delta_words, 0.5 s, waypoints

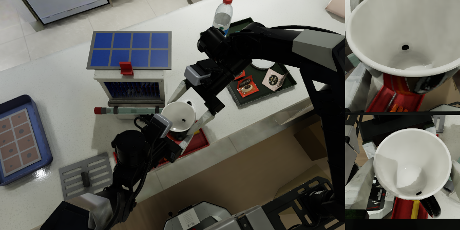R 21 509 205, -70 45 -55, -55 14 82, 88. L 11 552 188, 61 37 70, 78 -12 -61, 83. Camera 717, 0 93 38, 100 0 0

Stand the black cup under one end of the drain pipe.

R left 1 up 1 tipaway 0 open 10 L right 1 down 1 tipaway 0 close 23
